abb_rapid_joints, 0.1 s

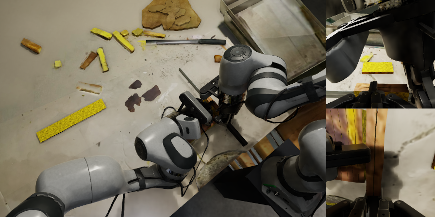R joints 81 -42 -93 -160 -51 125 36, 268 -274 51, -30 7 -95, 2 -100 -9, 17. L joints 18 78 -68 -131 -10 202 94, 358 -262 85, 1 -89 -46, -100 -2 2, 1. Camera 233 58 943, 24 -19 -95, -61 -79 0
T_ROB_R: MoveAbsJ [81.2,-42.3,-93.4,-160.0,-50.9,125.2,36.0], vmax, fine, tool0;
T_ROB_R: g_MoveTo 17.2;
T_ROB_L: MoveAbsJ [17.6,78.2,-68.1,-131.3,-10.5,201.5,94.3], vmax, fine, tool0;
T_ROB_L: g_MoveTo 0.8;

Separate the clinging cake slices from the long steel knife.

T_ROB_R: MoveAbsJ [81.2,-42.5,-93.4,-160.1,-50.8,125.2,36.2], vmax, fine, tool0;
T_ROB_R: g_MoveTo 0.0;
T_ROB_L: MoveAbsJ [15.4,75.9,-68.3,-131.6,-11.6,201.8,93.8], vmax, fine, tool0;
T_ROB_L: g_MoveTo 0.5;
